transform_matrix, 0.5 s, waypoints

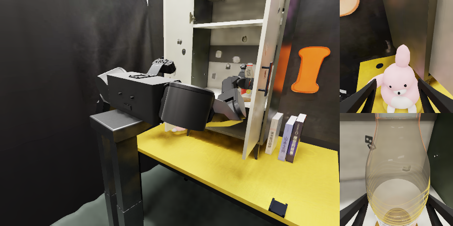R 887 -17 445, 99 -2 -14, -3 -100 -1, 86. L 662 434 232, 97 -19 -17, -22 -96 -18, 63. Base. Camera -250 -508 663, 65 67 -34, 72 -70 0
right matrix: 0.141 -0.025 0.990 0.887 -0.009 -1.000 -0.024 -0.017 0.990 -0.005 -0.141 0.445; gripper: 0.086
left matrix: 0.129 -0.222 0.966 0.662 -0.207 -0.959 -0.193 0.434 0.970 -0.175 -0.170 0.232; gripper: 0.063
base: 0.000 0.000 0.000

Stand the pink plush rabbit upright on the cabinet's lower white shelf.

right matrix: 0.158 -0.047 0.986 0.866 -0.020 -0.999 -0.045 -0.022 0.987 -0.012 -0.159 0.445; gripper: 0.092
left matrix: 0.123 -0.224 0.967 0.723 -0.207 -0.959 -0.196 0.420 0.971 -0.176 -0.164 0.223; gripper: 0.064
